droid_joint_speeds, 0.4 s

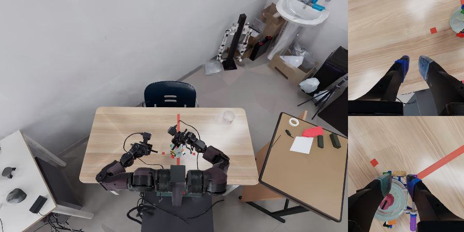R joints 44 19 -63 81 43 7 -45, 340 34 136, 32 47 -82, 85 -53 3, 20. L joints -15 -65 29 120 -60 23 61, 259 194 185, 40 -11 -91, -27 -96 0, 13. Camera -195 22 1337, 51 1 -86, 2 -100 0

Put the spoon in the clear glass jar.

[0.03, -0.10, -0.02, -0.12, -0.02, -0.03, -0.09, 0.84, 0.00, 0.00, 0.00, 0.00, 0.00, 0.00, 0.00, 0.85]
